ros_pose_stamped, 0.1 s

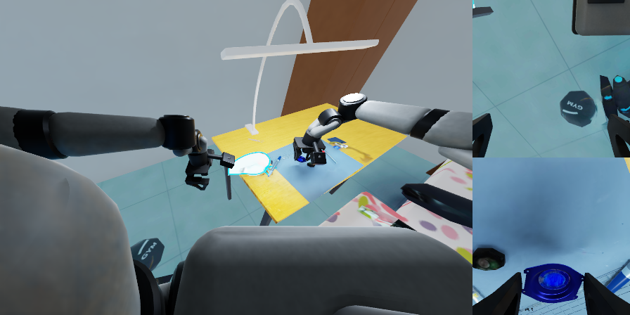R 468 -222 64, 1 0 -100, 5 100 0, 47. L 350 176 89, 0 0 -100, -100 2 0, 89. Base. Camera 67 60 479, 70 0 -72, 0 -100 0
right_pose: {position: {x: 0.4678, y: -0.2221, z: 0.0641}, orientation: {x: 0.023, y: 1.000, z: 0.000, w: 0.003}}
right_gripper: {position: 0.0470}
left_pose: {position: {x: 0.3496, y: 0.1756, z: 0.0894}, orientation: {x: -0.701, y: 0.714, z: 0.000, w: 0.002}}
left_gripper: {position: 0.0894}
base: {forward: 0.0000, left: 0.0000, turn_left: 0.000}

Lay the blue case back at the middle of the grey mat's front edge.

right_pose: {position: {x: 0.4552, y: -0.2759, z: 0.0622}, orientation: {x: 0.044, y: 0.999, z: 0.000, w: 0.006}}
right_gripper: {position: 0.0282}
left_pose: {position: {x: 0.3495, y: 0.1754, z: 0.0896}, orientation: {x: -0.701, y: 0.713, z: 0.000, w: 0.002}}
